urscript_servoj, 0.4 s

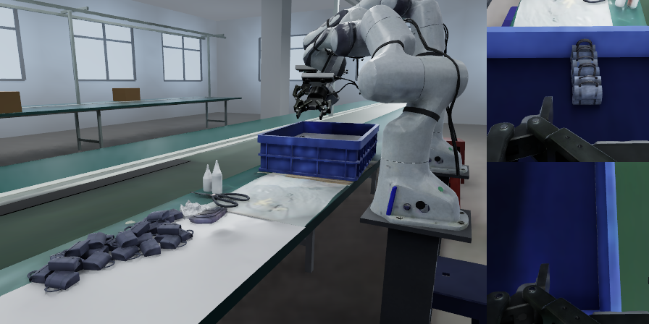R joints -19 12 -2 -112 27 110 51, 545 -401 225, -4 46 -89, 100 9 0, 88. L joints -54 52 -5 -59 29 61 28, 409 -88 197, -7 82 -57, 100 9 0, 88. Camera -114 1270 335, 51 -83 -22, -85 -52 0
servoj([-0.3276, 0.2105, -0.0327, -1.9549, 0.4665, 1.9185, 0.8935]) # right
rq_move(0) # right
servoj([-0.9487, 0.9063, -0.0786, -1.0247, 0.5135, 1.0643, 0.4856]) # left
rq_move(0) # left

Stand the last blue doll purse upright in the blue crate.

servoj([-0.9470, 0.9059, -0.0803, -1.0280, 0.5114, 1.0719, 0.4832]) # left
